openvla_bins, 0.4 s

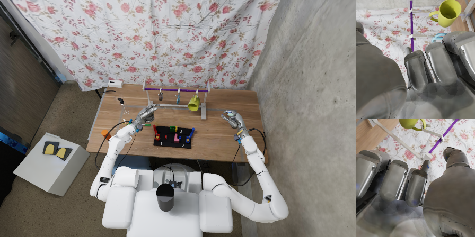R 303 -27 1263, -84 -25 48, -53 53 -66, 29, tips -62 -142 236, -58 -179 237, -29 -143 139, -8 -144 135, 11 -149 126. L -136 -66 1272, 97 -21 -15, 8 -30 95, 77, tips -76 124 221, -76 216 222, -33 154 124, -12 156 120, 8 162 113. Camera 1420, 0 -51 -86

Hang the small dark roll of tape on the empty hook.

done
